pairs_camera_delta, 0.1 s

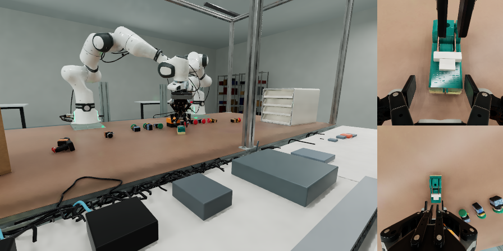R -52 -64 1175, -3 90 43, -99 1 -10, 13. L -47 5 1221, 10 80 -59, -99 3 -14, 67. Camera 245, 1 -99 -17

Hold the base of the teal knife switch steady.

R: position x=+0 y=+0 z=+0 grip=-1 | L: position x=-5 y=+11 z=-7 rotation rx=+0.1 ry=+0.8 rz=+0.7 grip=+1
